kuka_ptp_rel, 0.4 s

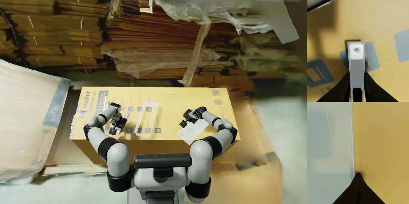R joints -47 42 -69 -65 -40 -16 -43, 481 -267 12, 15 -1 -99, 72 68 10, 0. L joints -51 31 -69 -60 -110 -59 0, 425 247 21, -3 0 -100, 35 94 -1, 18. Camera -155 47 1221, 55 -3 -83, -2 -100 2

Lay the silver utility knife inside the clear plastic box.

R: PTP_REL {A1 -0.07, A2 1.66, A3 -0.94, A4 -1.61, A5 0.34, A6 0.45, A7 0.64}
L: PTP_REL {A1 -3.70, A2 0.79, A3 -0.10, A4 -6.27, A5 13.84, A6 -3.58, A7 -12.48}
L: GRIP(0.0)
